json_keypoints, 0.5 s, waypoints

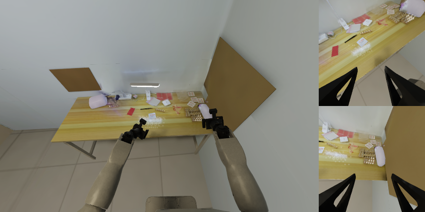R 610 -288 276, 82 -8 -57, 2 -99 16, 89. L 588 202 199, 66 -35 -67, -55 -83 -11, 67. Base. Camera 161 61 978, 64 2 -77, -1 -100 -4
{"right": {"points": [511.7, -278.7, 344.9, 608.4, -233.9, 267.4, 610.6, -341.7, 284.7]}, "left": {"points": [509.5, 243.2, 279.2, 564.4, 165.7, 194.0, 612.3, 237.6, 203.8]}, "base": [0.0, 0.0, 0.000]}

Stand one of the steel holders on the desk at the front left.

{"right": {"points": [511.6, -278.8, 344.6, 608.4, -234.0, 267.0, 610.6, -341.7, 284.4]}, "left": {"points": [520.6, 219.4, 241.3, 548.2, 135.5, 152.5, 605.7, 177.9, 159.3]}}
